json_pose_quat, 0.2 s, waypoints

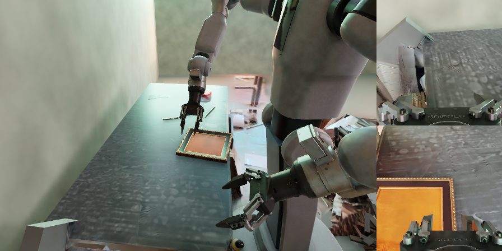R 353 -118 35, 20 68 -71, 96 -28 0, 47. L 295 334 130, 78 -22 -59, -26 -96 1, 102. Camera 367 689 531, -2 -87 -50, -100 2 0
{"right": {"position": [0.353, -0.118, 0.035], "rotation": [0.228, -0.739, -0.555, -0.306], "gripper": 0.047}, "left": {"position": [0.295, 0.334, 0.130], "rotation": [0.063, 0.885, -0.116, 0.447], "gripper": 0.102}}

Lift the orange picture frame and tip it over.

{"right": {"position": [0.360, -0.114, 0.026], "rotation": [0.229, -0.740, -0.555, -0.305], "gripper": 0.046}}
